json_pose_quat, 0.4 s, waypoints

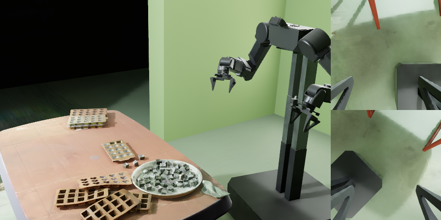R 408 -205 151, 32 32 -89, 71 -70 0, 99. L 340 428 157, 45 0 -89, 0 -100 0, 100. Base. Camera 1419 1732 810, -30 -89 -34, -95 32 0
{"right": {"position": [0.408, -0.205, 0.151], "rotation": [0.090, -0.897, -0.374, -0.216], "gripper": 0.099}, "left": {"position": [0.340, 0.428, 0.157], "rotation": [0.001, -0.973, -0.002, -0.230], "gripper": 0.100}, "base": [0.000, 0.000, 0.000]}

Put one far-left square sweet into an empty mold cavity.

{"right": {"rotation": [0.090, -0.897, -0.375, -0.216]}, "left": {"position": [0.341, 0.428, 0.158], "gripper": 0.099}, "base": [0.009, -0.001, 0.000]}
